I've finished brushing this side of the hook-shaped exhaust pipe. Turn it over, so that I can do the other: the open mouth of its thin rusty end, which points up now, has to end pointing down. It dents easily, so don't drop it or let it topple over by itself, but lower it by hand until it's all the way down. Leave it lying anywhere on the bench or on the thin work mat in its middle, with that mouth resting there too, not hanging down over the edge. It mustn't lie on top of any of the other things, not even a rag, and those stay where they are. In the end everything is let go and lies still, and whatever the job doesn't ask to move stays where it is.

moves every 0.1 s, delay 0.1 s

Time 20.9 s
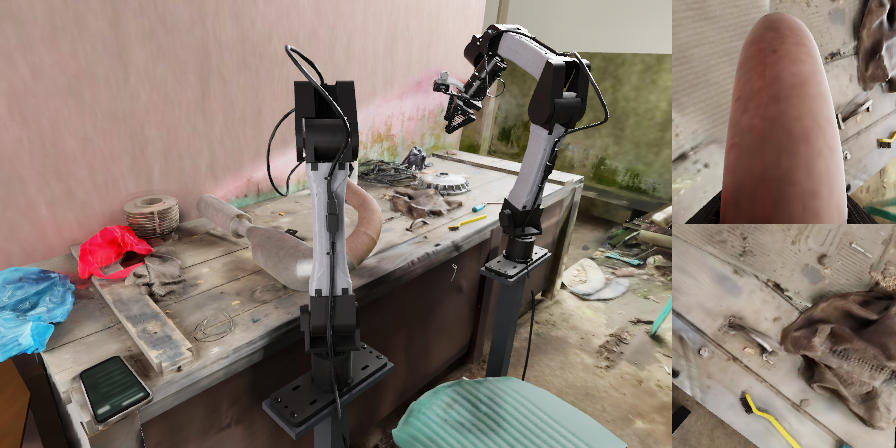C523 R576554556452585524516482597093 L505587520528572563576443531037

L509540519491501519490
L507537517493501517490
L504535514493501516490
L503536514493501516490
L502536513493501516490
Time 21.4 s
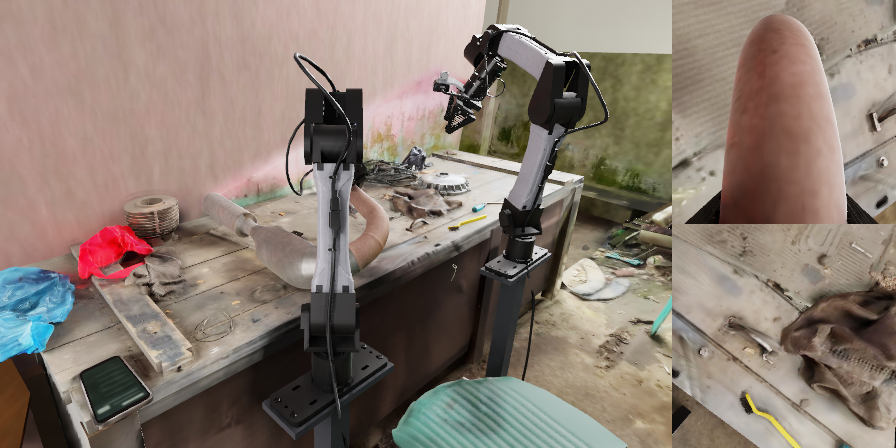C523 R576554556452585524516482597093 L510594524520580557583455534037

L501535511493502515490
L499531509494502514490
L498531508494502513490
L498532507494502513490
L499533507494502514490
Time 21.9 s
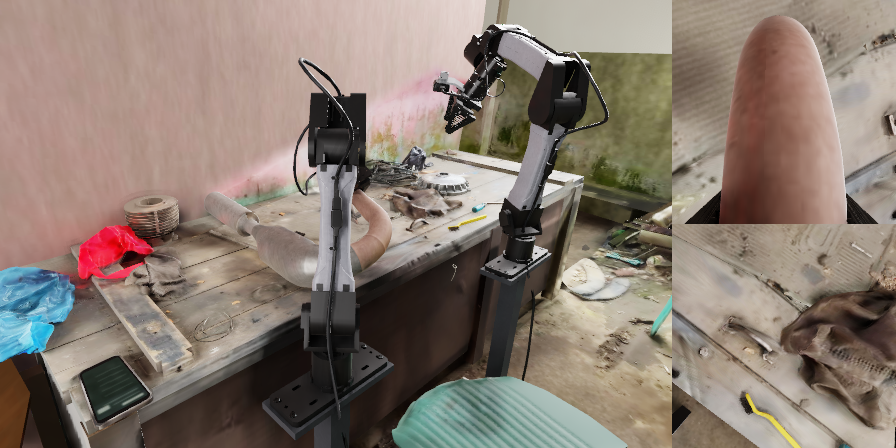C523 R576554556452585524516482597093 L512597526515583554585461536037

L499535507494502515490
L498533507494502514490
L497531506494502513490
L496529505495502511490
L495528504495502511490
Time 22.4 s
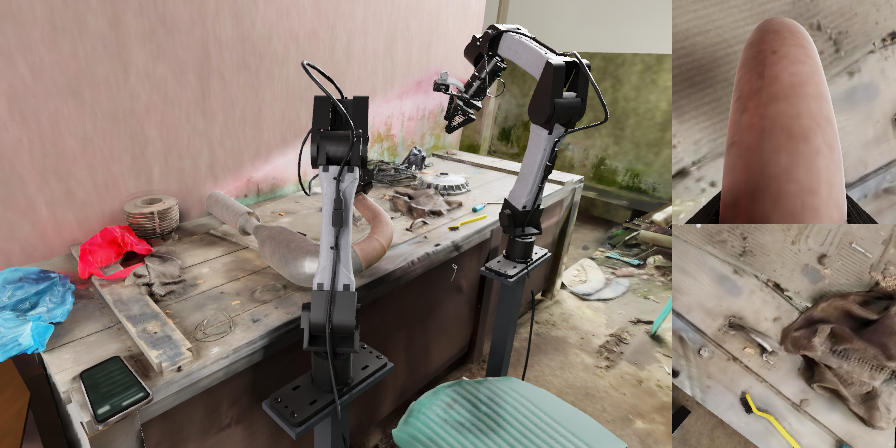C523 R576554556452585524516482597093 L513599527513584553586464536037

L495528504495502511490
L495528504495502511490
L495526503495502510490
L493523501496502509490
L491518499497501506490
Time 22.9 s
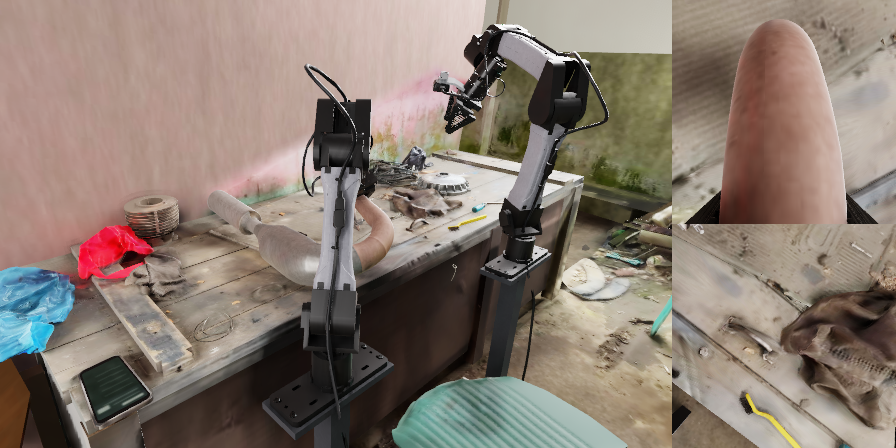C523 R576554556452585524516482597093 L514602528509585551588469535037

L492513498497500504490
L490509498498498502490
L490508498498497502490
L491507498498497501490
L491507498498497501490
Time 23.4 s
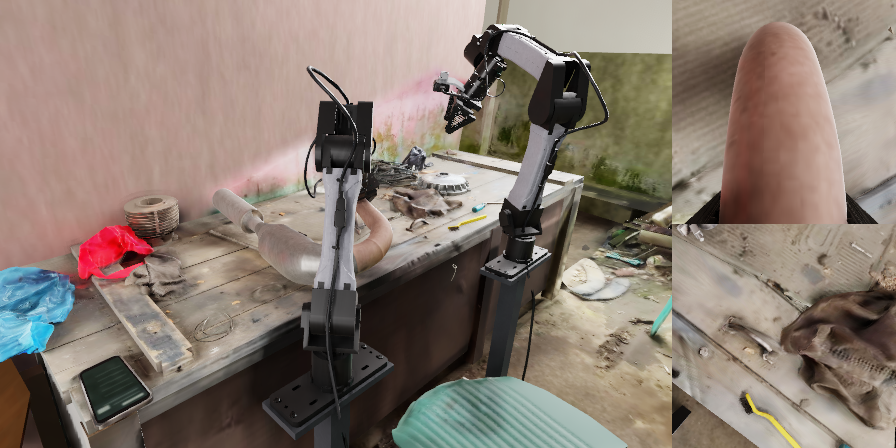C523 R576554556452585524516482597093 L515604528508586550591473532037

L491507498498497501490
L492506498498497501490
L493506497498498501490
L494505497498498500490
L495505496497498500490
L497505495497499500490
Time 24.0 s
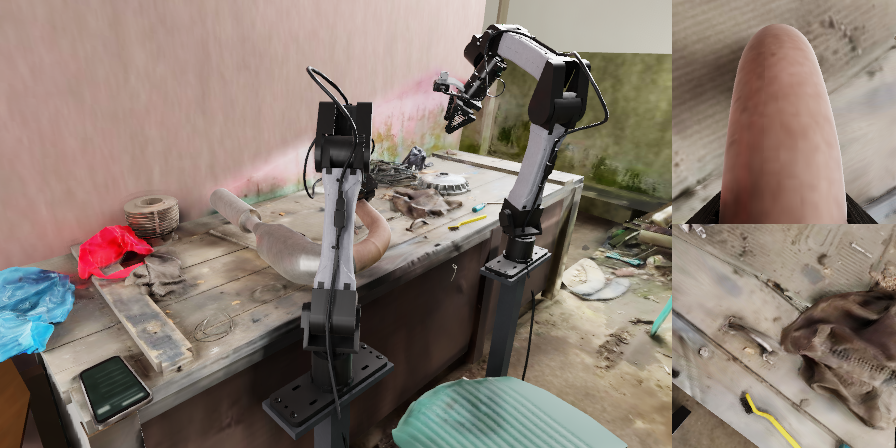C523 R576554556452585524516482597093 L514605529507586551590473533037

L499504495
L501504494497499500490
L501504494
L500504494
L500504494
L500504495
L500504495
L500504495
L500504495
L500504495
L501503499498500501490
L502503503499500502490
L502503503
L503501503
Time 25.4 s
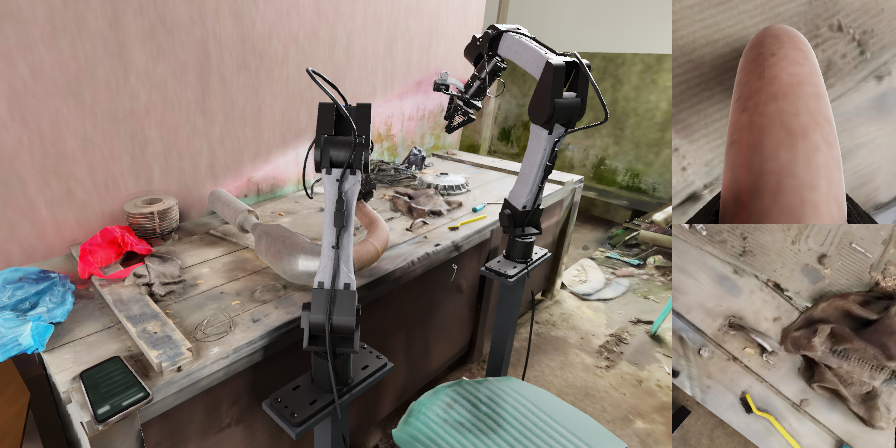C523 R576554556452585524516482597093 L513606529505586551590475534037

L503500502500501500540
L503500502500501500540
L506500502500501498540
L515500502500502494518
L519501501500503493512
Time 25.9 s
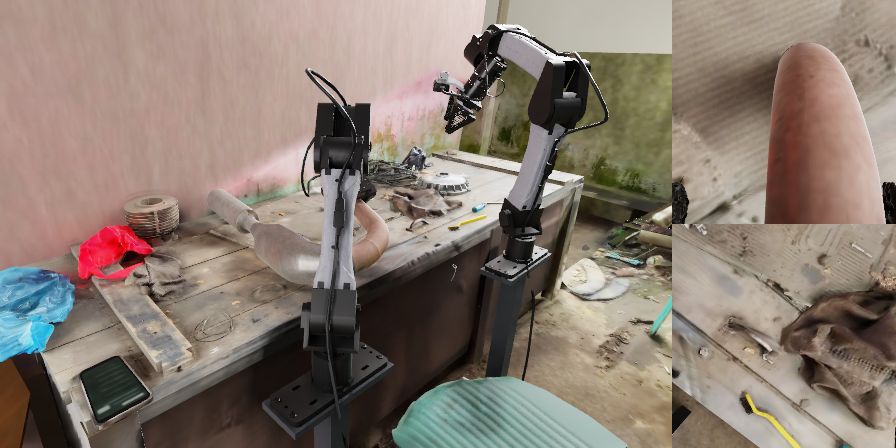C523 R576554556452585524516482597093 L508605530498586551591481536086

L518502500500503493500
L515503500499502493500
L514502500500502494500
L512502500500502495500
L509494496500501497500
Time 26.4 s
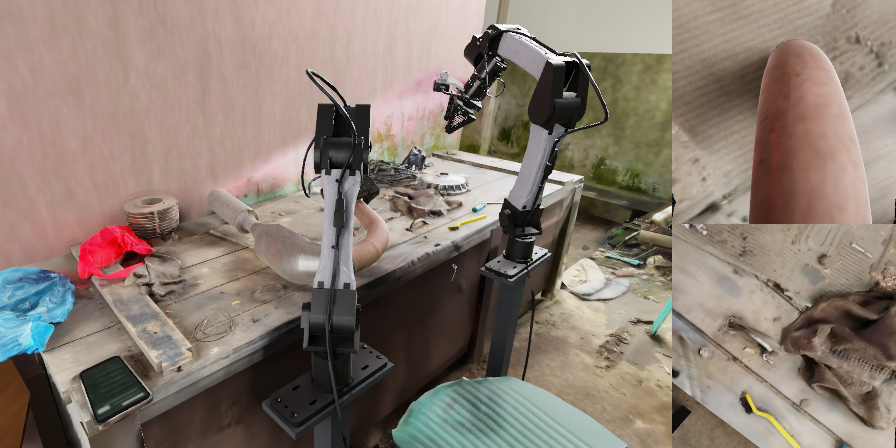C523 R576554556452585524516482597093 L510606530501586551591478535093

L505487493
L501475486
L498463479
L497451474
L496440471503500500500
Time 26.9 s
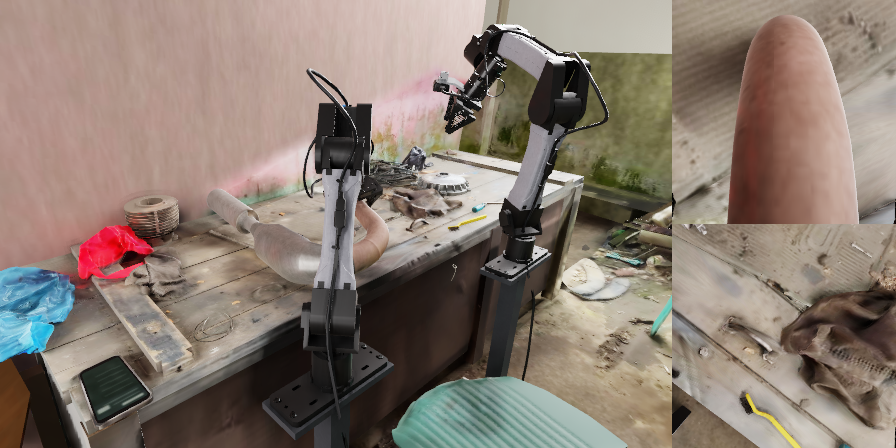C523 R576554556452585524516482597093 L512605528503588548591477535093

L496444473503500500500
L497455474
L497472480
L498482485
L498484489
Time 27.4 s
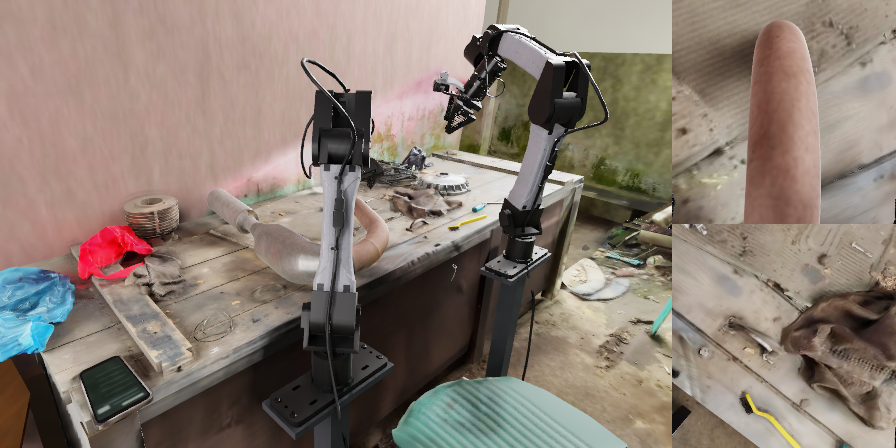C523 R576554556452585524516482597093 L512592522504587550591476535093

L498483491
L498482492
L498482493503500500500
L498483494503500500500
L499488495
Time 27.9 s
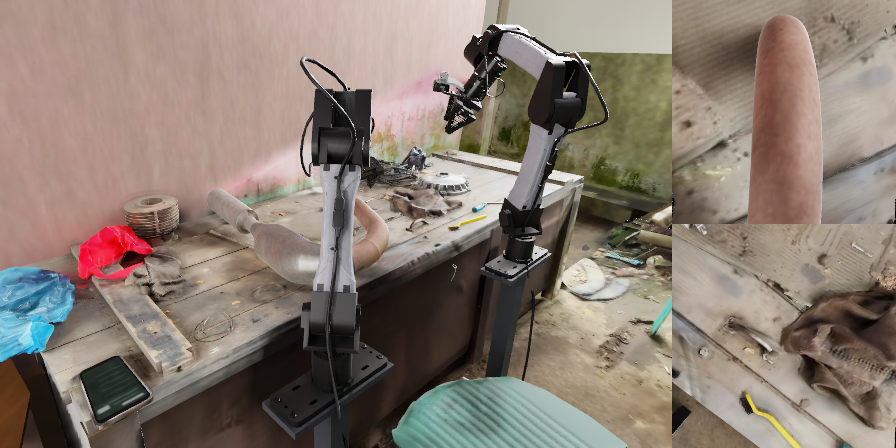C523 R576554556452585524516482597093 L511589520504587550591476535093

L499498496
L499507497
L499509499
L499505501
L499503502
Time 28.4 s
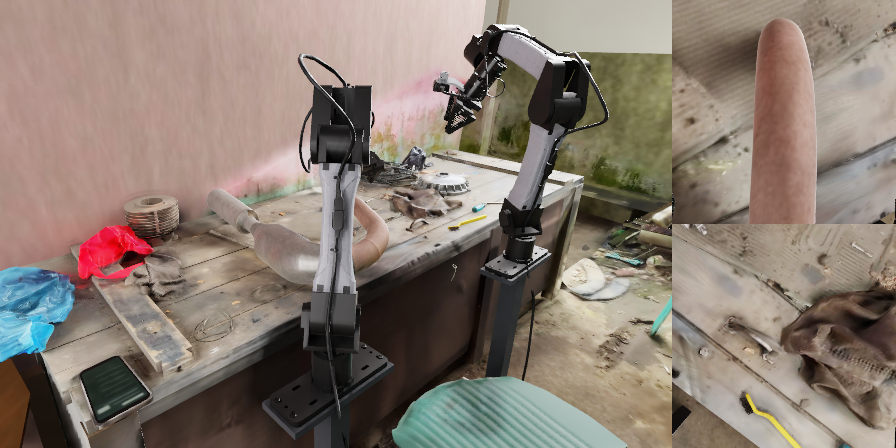C523 R576554556452585524516482597093 L511587519504586551591475534093

L500503502
L499503502
L499502502
L500503502
L500502502
L500502502
L500502502
L500502502
L500502502
L499502501
L500502502
L500501501
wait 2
L500498501
L500498501
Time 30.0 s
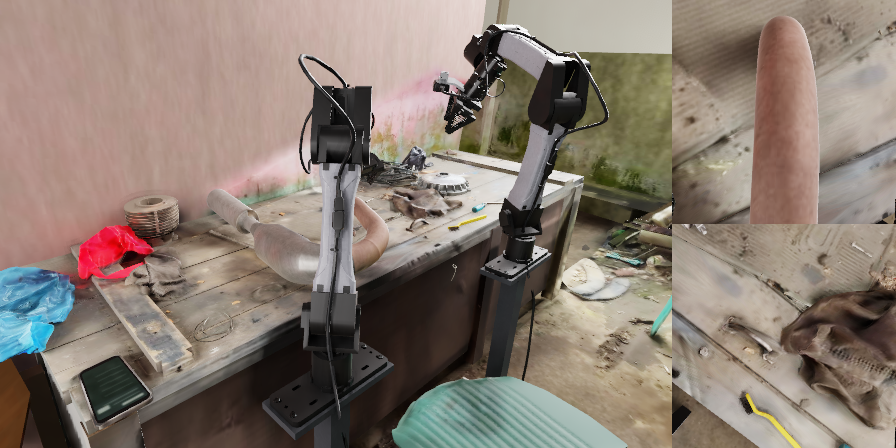C523 R576554556452585524516482597093 L511588519504586550591476535093

L500498501
L500498501
L500498501
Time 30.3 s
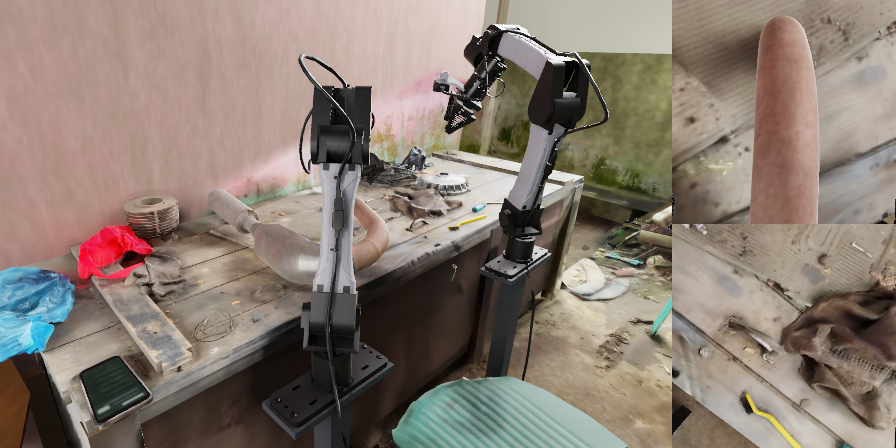C523 R576554556453585524516482597093 L511588519504586550591476535093

done
